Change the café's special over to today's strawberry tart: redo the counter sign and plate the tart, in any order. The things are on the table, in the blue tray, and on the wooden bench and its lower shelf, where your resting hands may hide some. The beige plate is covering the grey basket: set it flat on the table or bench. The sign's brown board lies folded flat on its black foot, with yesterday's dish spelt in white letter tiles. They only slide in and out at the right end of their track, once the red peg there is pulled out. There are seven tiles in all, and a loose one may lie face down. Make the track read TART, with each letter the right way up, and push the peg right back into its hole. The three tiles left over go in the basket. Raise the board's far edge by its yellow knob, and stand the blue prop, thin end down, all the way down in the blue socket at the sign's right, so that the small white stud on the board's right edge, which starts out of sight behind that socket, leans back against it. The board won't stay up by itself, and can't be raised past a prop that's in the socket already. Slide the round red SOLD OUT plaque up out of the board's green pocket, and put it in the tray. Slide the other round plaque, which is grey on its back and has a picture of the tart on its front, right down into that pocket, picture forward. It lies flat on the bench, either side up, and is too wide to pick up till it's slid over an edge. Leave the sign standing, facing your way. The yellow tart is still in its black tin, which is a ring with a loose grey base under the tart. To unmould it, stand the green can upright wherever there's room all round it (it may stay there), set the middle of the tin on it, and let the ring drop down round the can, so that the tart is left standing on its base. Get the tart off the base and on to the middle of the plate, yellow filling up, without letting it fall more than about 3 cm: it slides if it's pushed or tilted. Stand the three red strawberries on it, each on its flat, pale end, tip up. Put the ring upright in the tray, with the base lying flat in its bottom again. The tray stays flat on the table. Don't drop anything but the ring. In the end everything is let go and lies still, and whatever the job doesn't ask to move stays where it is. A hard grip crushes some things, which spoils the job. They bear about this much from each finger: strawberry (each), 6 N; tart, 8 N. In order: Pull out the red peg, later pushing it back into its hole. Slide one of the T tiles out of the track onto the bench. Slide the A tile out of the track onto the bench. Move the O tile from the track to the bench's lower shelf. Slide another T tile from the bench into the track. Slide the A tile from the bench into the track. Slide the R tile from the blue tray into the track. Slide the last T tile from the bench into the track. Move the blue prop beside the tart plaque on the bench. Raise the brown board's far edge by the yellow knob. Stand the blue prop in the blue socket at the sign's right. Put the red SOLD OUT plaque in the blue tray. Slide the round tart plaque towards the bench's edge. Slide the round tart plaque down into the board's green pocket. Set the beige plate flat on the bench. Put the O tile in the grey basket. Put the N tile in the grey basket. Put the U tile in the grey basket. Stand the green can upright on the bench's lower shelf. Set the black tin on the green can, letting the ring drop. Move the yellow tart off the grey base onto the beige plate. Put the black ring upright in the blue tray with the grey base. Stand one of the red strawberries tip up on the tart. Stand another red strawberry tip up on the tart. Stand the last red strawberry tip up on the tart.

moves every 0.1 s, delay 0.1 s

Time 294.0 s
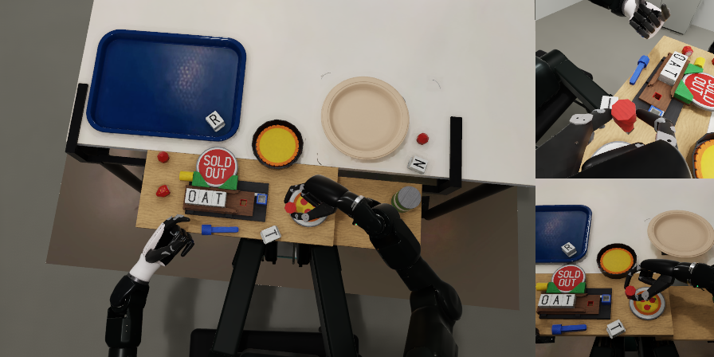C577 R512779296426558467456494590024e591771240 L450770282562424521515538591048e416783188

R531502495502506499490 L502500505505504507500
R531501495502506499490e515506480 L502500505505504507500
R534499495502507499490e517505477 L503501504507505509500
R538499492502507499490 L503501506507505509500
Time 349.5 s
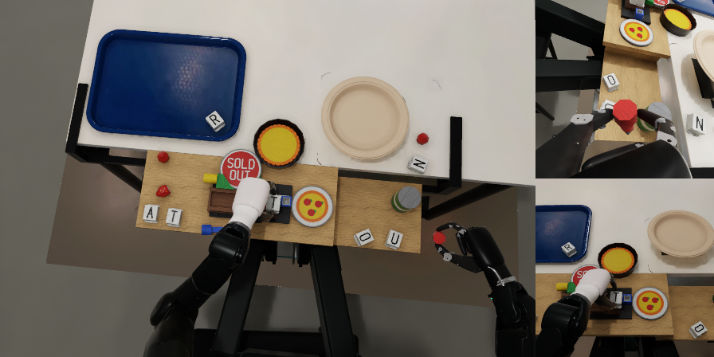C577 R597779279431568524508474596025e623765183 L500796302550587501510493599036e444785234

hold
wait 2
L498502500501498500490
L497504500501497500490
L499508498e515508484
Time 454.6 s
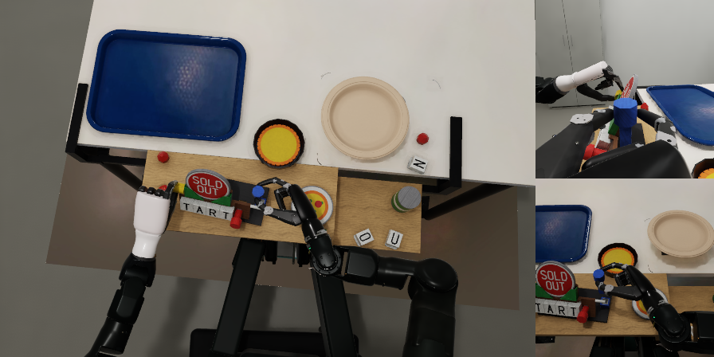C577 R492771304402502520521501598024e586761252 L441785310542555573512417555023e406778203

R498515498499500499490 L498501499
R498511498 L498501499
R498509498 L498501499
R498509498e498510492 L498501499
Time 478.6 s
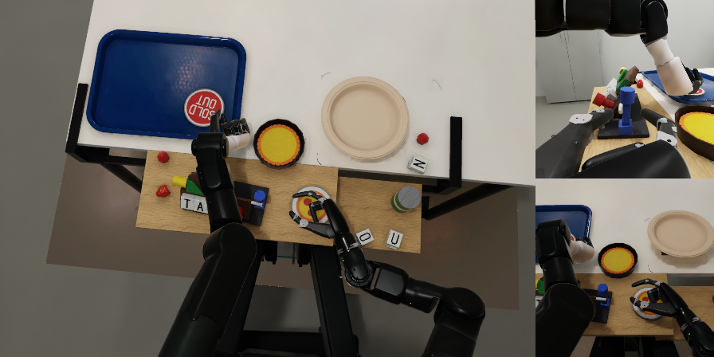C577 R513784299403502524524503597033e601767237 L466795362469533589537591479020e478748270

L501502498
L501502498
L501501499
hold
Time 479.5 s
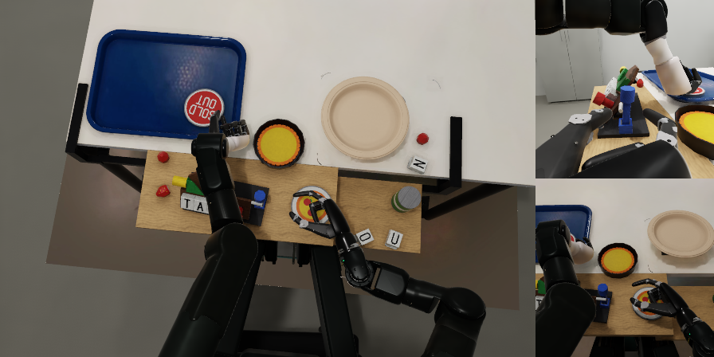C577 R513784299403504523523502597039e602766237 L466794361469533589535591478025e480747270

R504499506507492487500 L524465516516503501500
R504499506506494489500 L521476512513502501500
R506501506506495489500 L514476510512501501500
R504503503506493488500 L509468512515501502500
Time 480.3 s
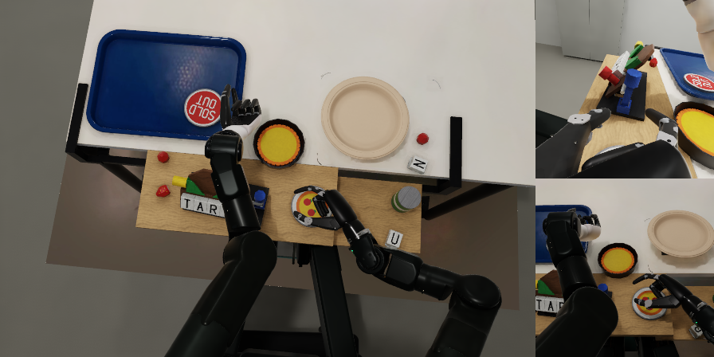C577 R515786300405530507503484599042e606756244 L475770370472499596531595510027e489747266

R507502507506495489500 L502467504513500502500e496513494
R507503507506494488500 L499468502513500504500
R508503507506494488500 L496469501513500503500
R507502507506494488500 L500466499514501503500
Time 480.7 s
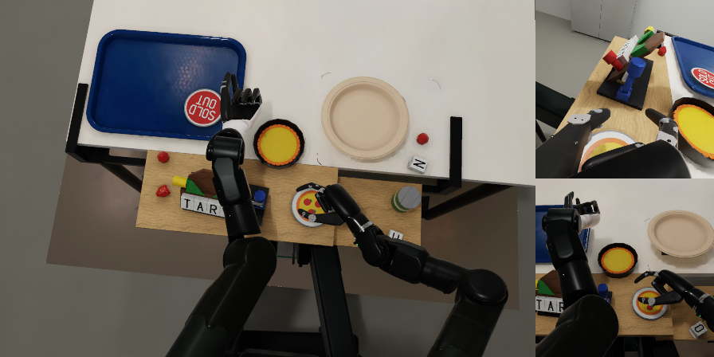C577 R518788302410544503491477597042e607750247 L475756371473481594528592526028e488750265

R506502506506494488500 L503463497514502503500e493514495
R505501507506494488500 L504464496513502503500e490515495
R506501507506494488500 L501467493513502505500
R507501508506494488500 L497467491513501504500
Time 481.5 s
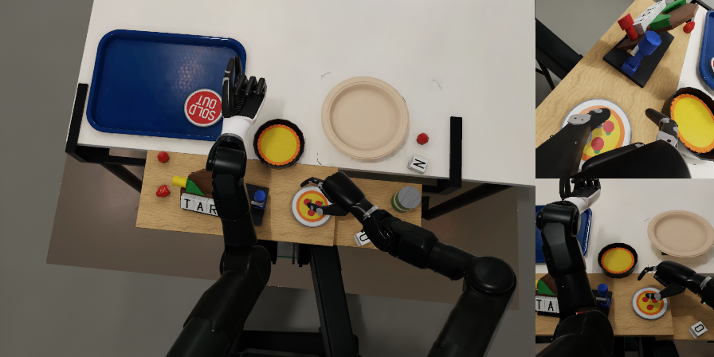C577 R522791306428569498467468589042e606740252 L481727366484446582525579557028e486757261

R506502507506494488500 L506475482512504504500
R505501507506494489500 L512475479512505504500
R505502506506494489500 L516475478512506504500e484514495
R503501505504496493500 L510486486507504503500e480512498
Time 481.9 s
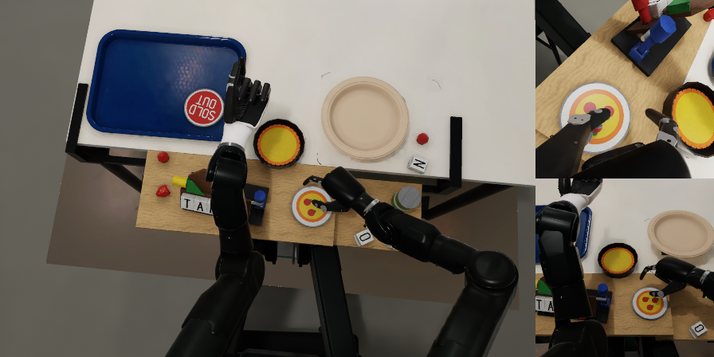C577 R525792307439579497455468583042e605735255 L485716358491433574525570567028e483761259

R503502505504496493500 L508491485506504504500
R505504504504495491500 L512490479507506504500
R505503505505494489500 L520486473509508504500
R502501504504496493500 L514492481506505503500e480511497
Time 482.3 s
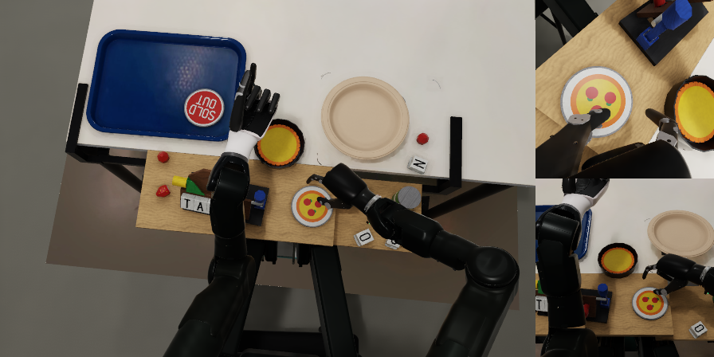C577 R528794309449586499446469579042e604732256 L490711351500425567527564572028e478765258

R501501504504496493500 L515497480505506503500e476512496
R503504504504495491500 L515500475505507506500
R503504505505494489500 L519501471505509506500
R501501505504496492500 L514501480503506503500
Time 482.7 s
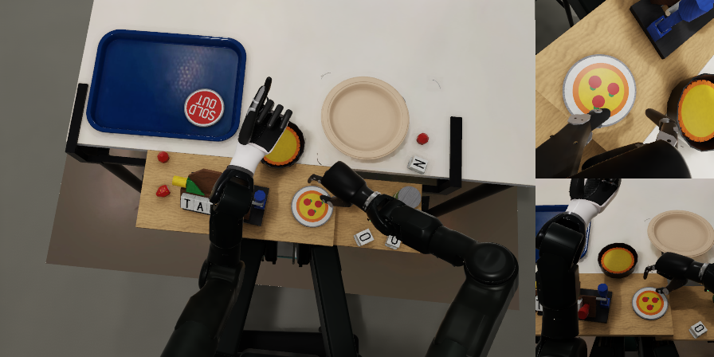C577 R529795310458591501438471573042e603729258 L498708342510420559531559574028e472769256

R501501504504496493500 L514505479502506503500e477510496
R503503505505494491500 L518507474503509504500e471511495
R505505505505494489500 L519510470503509507500
R502502504503496492500 L511509481501505504500
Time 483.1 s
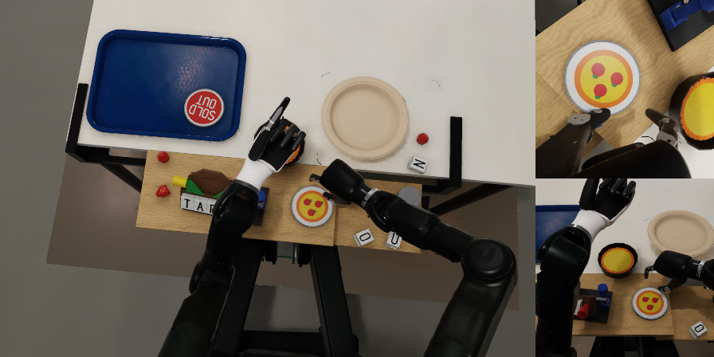C577 R531796312469595504431474567042e601726260 L505708332521418554536558573028e466773254

R501502503504496493500 L513511479500507503500e478507495
R503504505505495491500 L516515474500509504500e471508495
R503505505505494489500 L516519471500509507500
R501502504504496492500 L509515481500506505500
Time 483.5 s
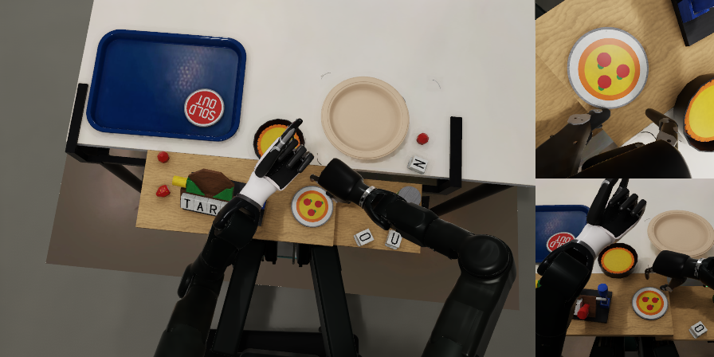C577 R532798313479598507424479561042e599724262 L511712322530419550541559570028e460775251

R500502504504496493500 L509516480499506504500
R502504504504494491500 L512519475498508504500e473504495
R501506503505493489500 L515523469497509505500e467503495
R500503503504496493500 L507518480498506505500
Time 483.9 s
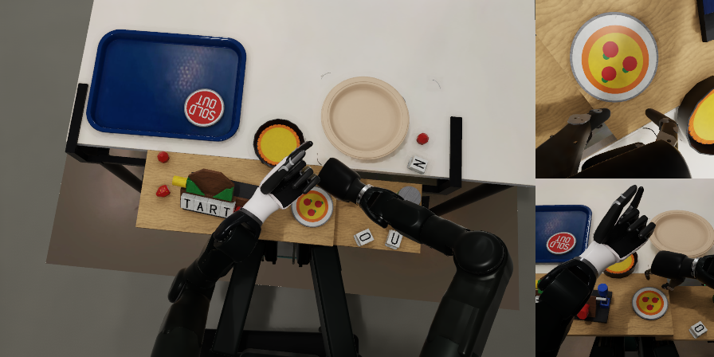C577 R534799314490599512418485555042e596722263 L516717313539421548545562565028e454778248

R499503502504496493500 L506519481497506505500
R501505503505495491500 L507522477496507505500
R500506503505494489500 L509527471496508505500e472500494
R499504502503495493500 L506521480497506504500e470495500
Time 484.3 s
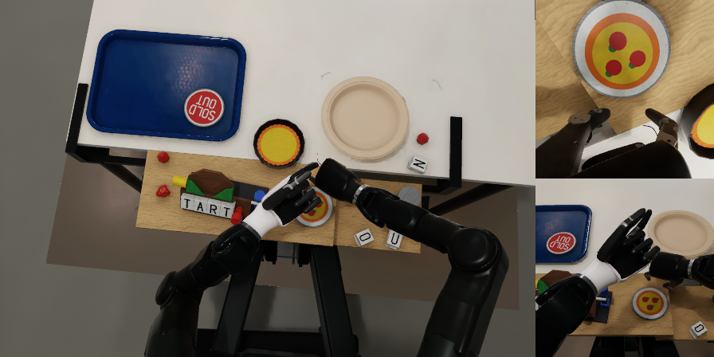C577 R535801315500598517413491549042e593721265 L519724305548426547546567559028e447779247

R498503502503496495500 L503522481496506505500
R500503502503497494500 L503524477495506505500
R500504501503497493500 L504528471494507506500e475498494
R499502501502498495500 L502523480495505505500e476493500
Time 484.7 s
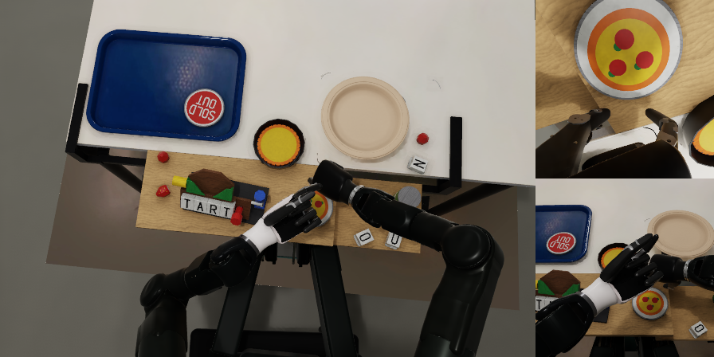C577 R535803316507597521411497545042e591720266 L522732296556431546547572551028e439778245

R498501501 L499523482495505506500
L499526479493505506500
L500530474492506506500
L499523481494504504500e481495497
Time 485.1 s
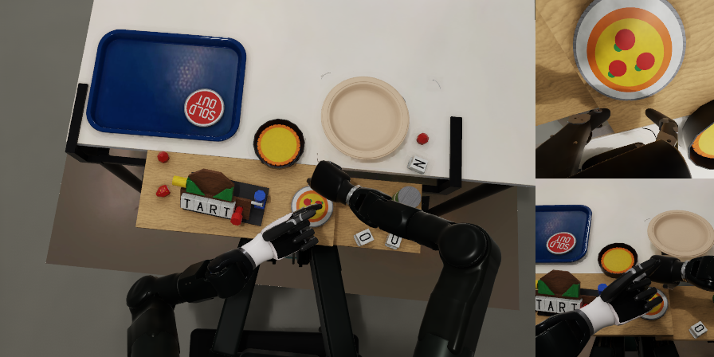C577 R535803316510597522410499544042e590720267 L522741288564439546544579543028e432777244

L497525482493504505500e479492499
L495529480492505507500
L495530476492505507500
L495523483494503506500
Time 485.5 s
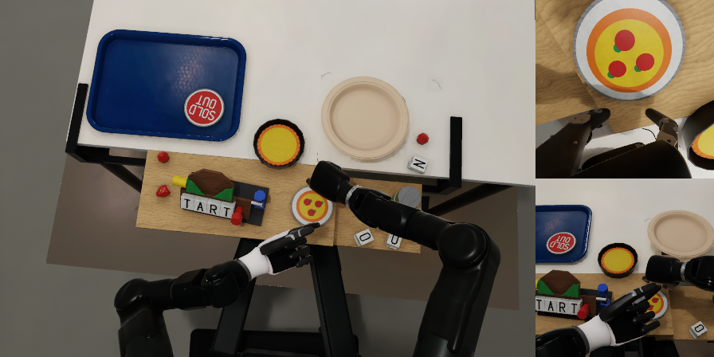C577 R535803316510597522410499543042e589720267 L521750281571448547541585533028e425776242

Re504504498 L494525483493502506500e485495496
Re504505498 L491529482491502507500e482493496
L489534479490503509500
R501502498 L491524486493502507500
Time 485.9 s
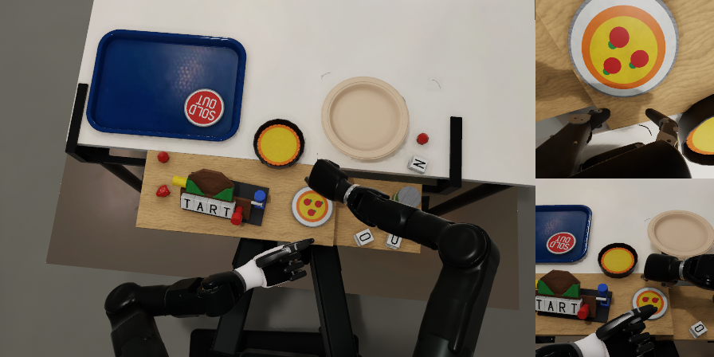C577 R534802316510597524410499543042e589720267 L519760274577459549534591523028e420775239

R501501499 L490525487493501507500
L488530486492500509500
L485536484490500510500e482489499
L490524489493500506500e485487506
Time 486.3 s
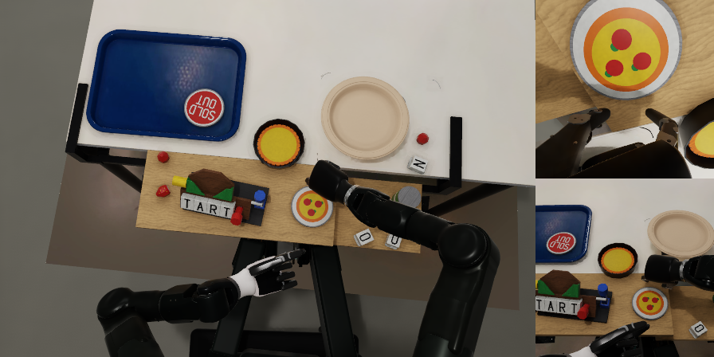C577 R534803316510597523410499543043e590720266 L515770269581472552524596514028e416774237

L487523493495500508500
L487522496495499508500
L486524496494498508500
L488522497495498507500e492490505
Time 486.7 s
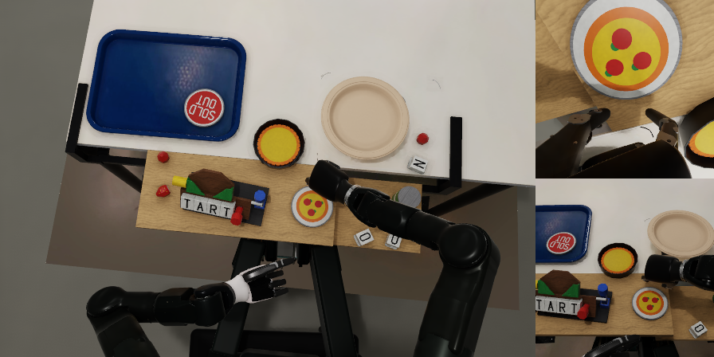C577 R534803316510597523410499543043e590721266 L511779266583485554513599507028e411770238

Re504504498 L490518497496499506500e493489508
Re504505498 L492514499498499505500
L493510501498499504500
L493510501498498504500e496491508
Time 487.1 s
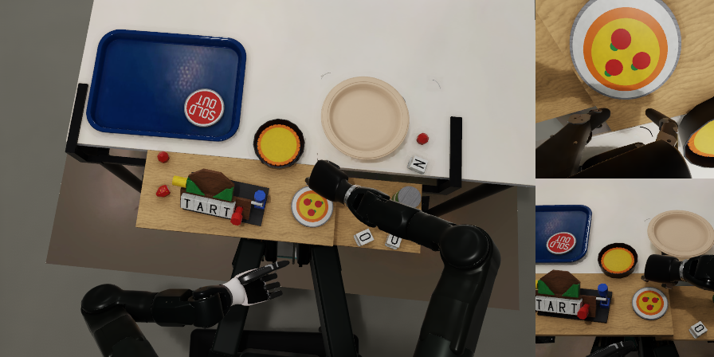C577 R534803316510597523410499543043e590722266 L508785265583493555507600503028e409768239

L493509502499498504500
L494508502499499504500
L494507503499499503500
L494507503499499503500
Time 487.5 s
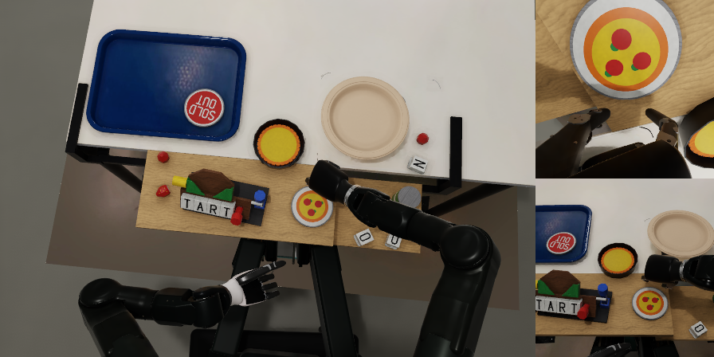C577 R534803316510597523410499543043e591722266 L506788265582497557503600501028e409766242

L496507501
L497504500
L498502500
L498502500
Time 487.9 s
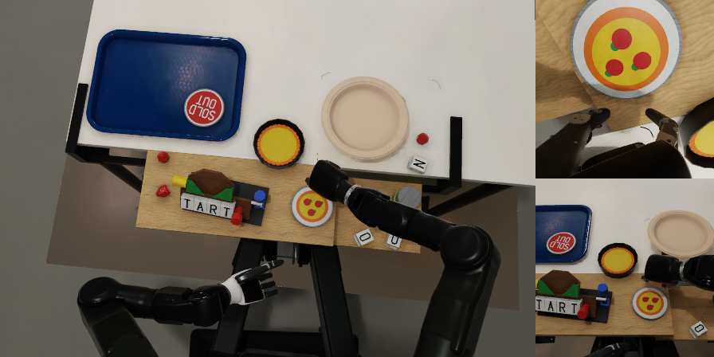C577 R534803316510597523410499543043e591722266 L505789266582498557501600501028e408765242

L498502500
L498502500
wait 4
R500505499
R500509498
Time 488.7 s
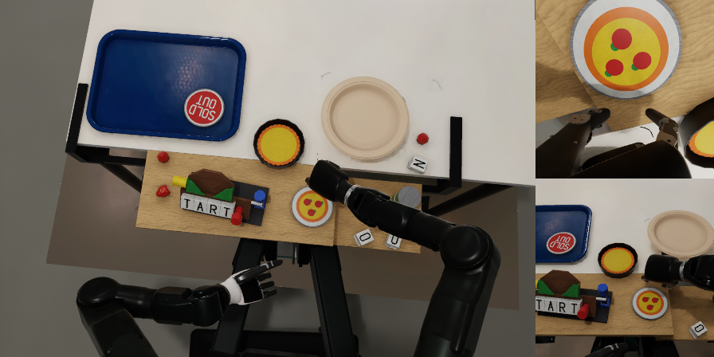C577 R534803316510597523410500543043e591722266 L505790266582499558501600500028e408764242

R500510497
R499509497
R498508499
R498508499
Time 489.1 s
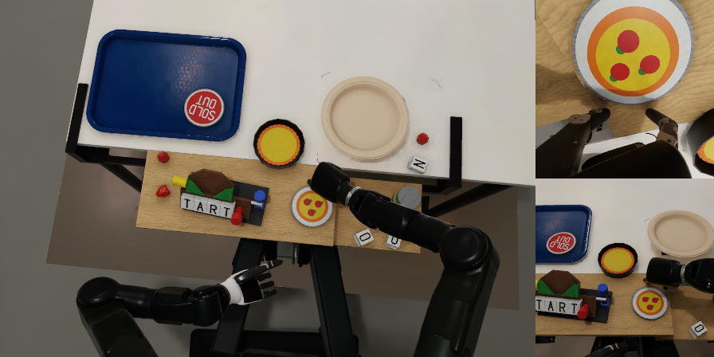C577 R535806315511597522410500544043e591724265 L505790266582499558501600500028e408764242

R498508499
R497508499
R498507498
R497507497e501509498
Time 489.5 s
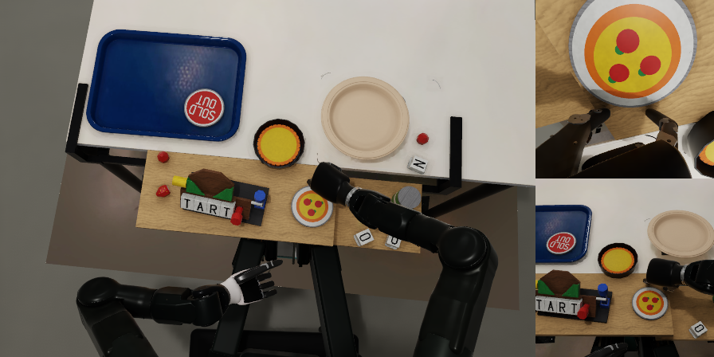C577 R536807316510597523410499543043e591725265 L505790266582499558501600500028e408764242

R497507498e500508498
R500500500
R500500500500500500500
hold
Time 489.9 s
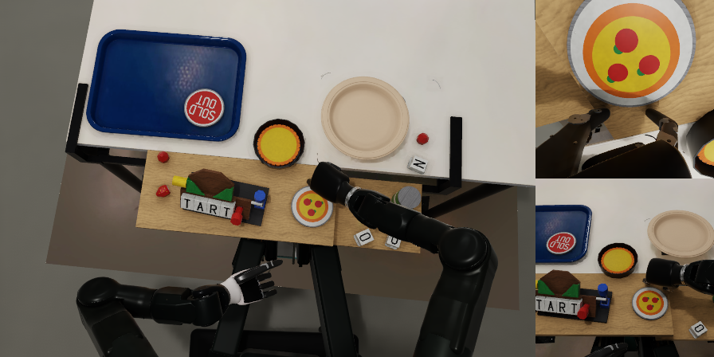C577 R535807316510597524410499543043e591726265 L505790266582499558501600500028e408764242

hold
R498501498
R497502497
R497502497
R497502497
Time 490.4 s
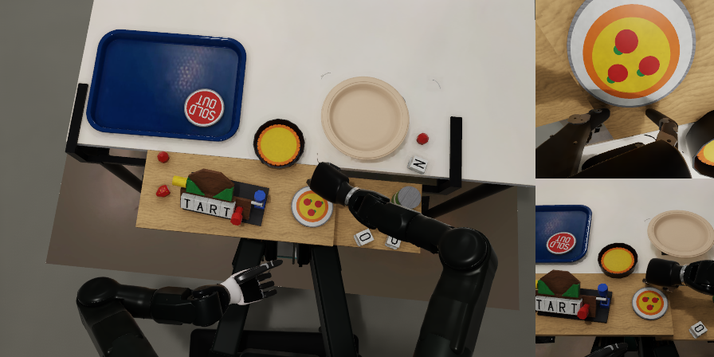C577 R535807316511596524410499543043e591726265 L505790266582499558501600500028e408764242

R497502491
R497502485
R497502480
R498502479e511506494
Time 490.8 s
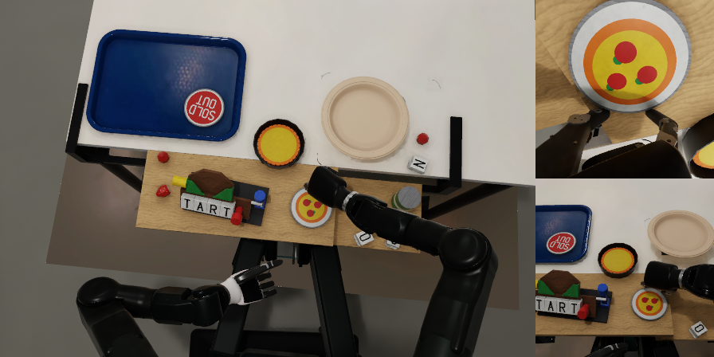C577 R533807312510596525410498543043e592727264 L505790266582499558501600500028e408764242

R499502480e512508493
R498503479
R498503479
R497502479
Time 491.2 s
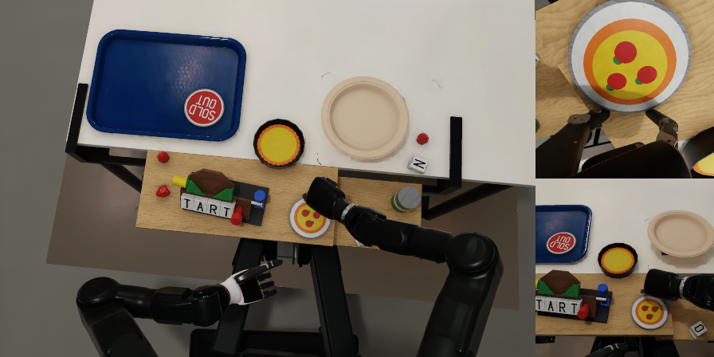C577 R532807306510596525410499543043e595728263 L505790266582499558501600500028e408764242

R499502486e509511493
R499503487e510514491
R500503486
R499503485
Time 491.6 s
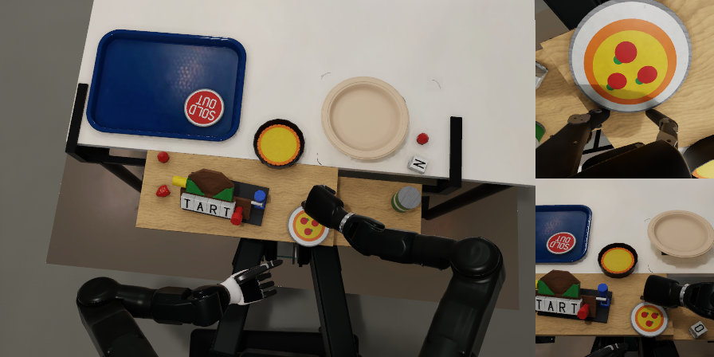C577 R531807301511596525409499542043e598731261 L505790266582499558501600500028e408764242

R500503490
R499503492e508515491
R499503491e509519489
R499504488
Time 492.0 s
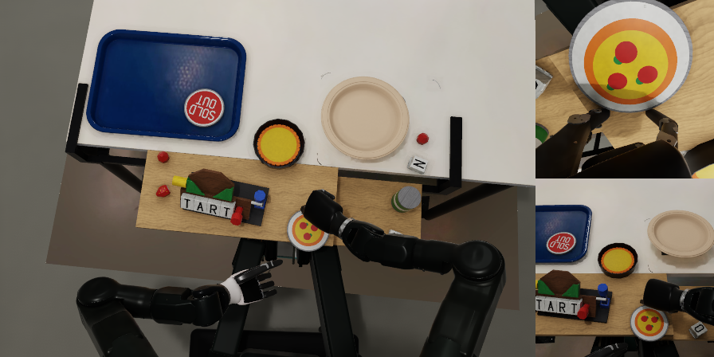C577 R531807298511596525409499542043e600734259 L505790266582499558501600500028e408764242

R499503488
R498502489
R499503492e505513492
R500503495e504512493
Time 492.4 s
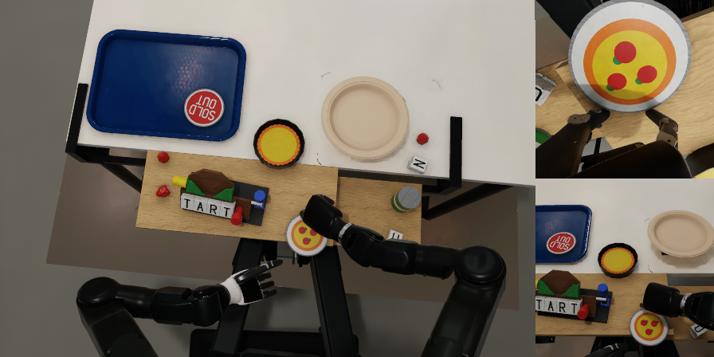C577 R530807296511596525409499542043e601737257 L505790266582499558501600500028e408764242

R501503496
R501502497
R501502497
R500502498
R500502498
R500502498
R500502498
R500502499
R500502498
R501502498
R501502499
R501502499
hold
R500501498
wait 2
R502490503500501501491 L502510501500502500500
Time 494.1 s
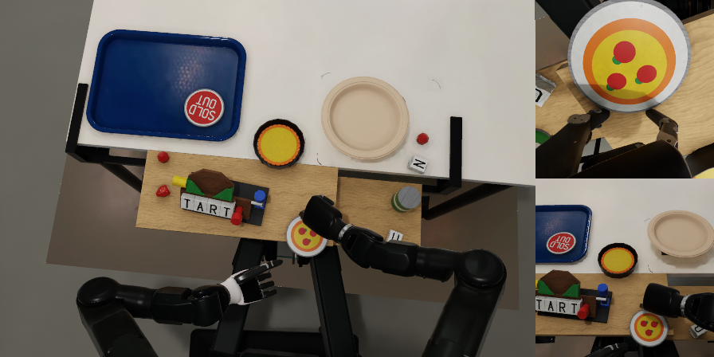C577 R530807295510596525410498543043e602739255 L505790266582499558501600500029e408764242

R502478507500501501491 L503520501500504499500
R506475512504504505500 L503532503500504500500
R507474518510507509500e518511482 L503538505499504501500
R509478518511508511500e519520476 L504539504499504502500
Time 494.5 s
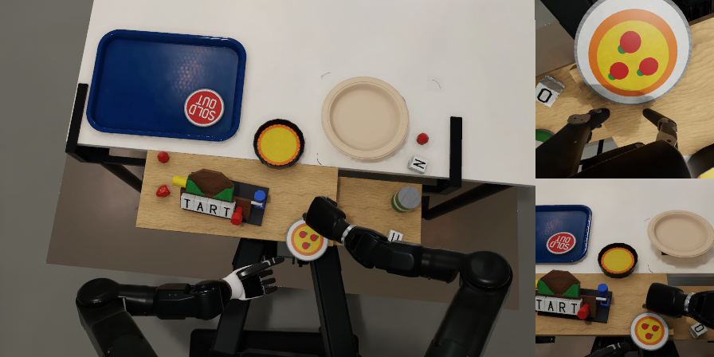C577 R532804295508597524410496544039e605739254 L506797268584498554502600501029e408765242

R517486515509510513500 L510529508499503501500
R524486518510512514500 L516520510499503500500
R528483523513513514500 L514509507
R528484523513513514500e516527465 L508501503
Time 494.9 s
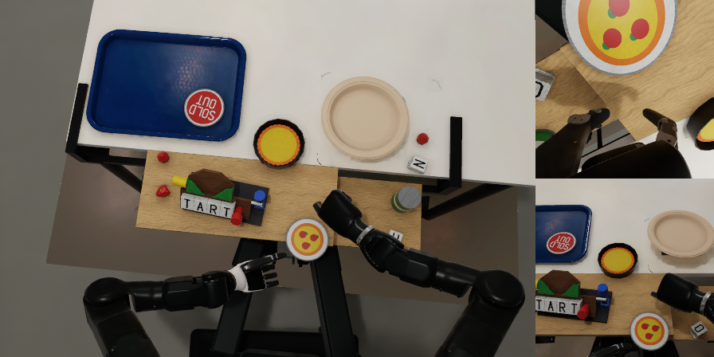C577 R537799300496594535418477553039e612746244 L508808271586501552499600500029e411767242

R529487523513513515500e512531463 L504499499
R530491521512513516500 L503499498
R533493521511513514500 L503499498
R533489524512514514500 L502500498
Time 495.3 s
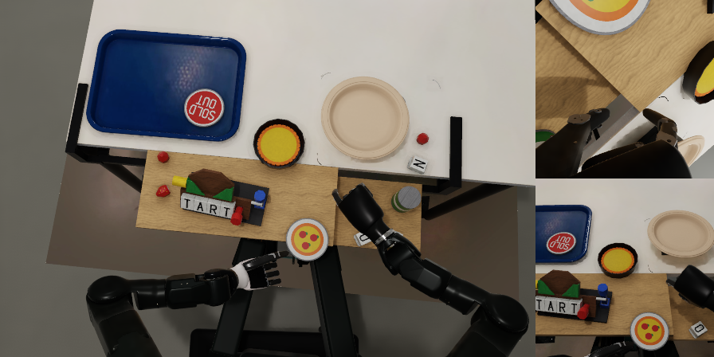C577 R546796306484585549434454559039e616756232 L509809272586500551500600500029e412767243

R532487525513514514500e494529474
R531489525512514514500e488533475
R526492522511513516500
R523493520511512514500
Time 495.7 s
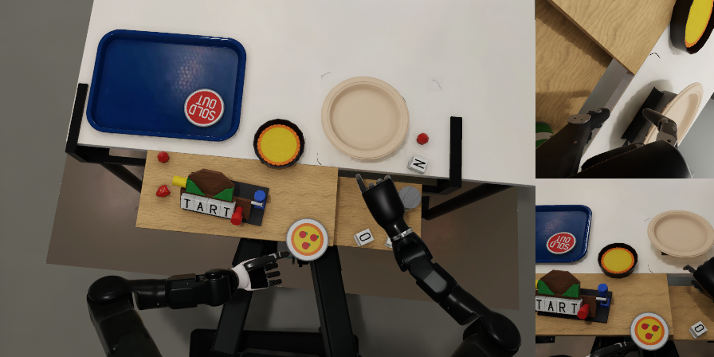C577 R558794315479574564454434560039e615764223 L510808272586500551500600500029e412767243

R517491517509509509500
R512490516508507508500e482519495
R510487517508506508500e480519496
R510489515508507508500
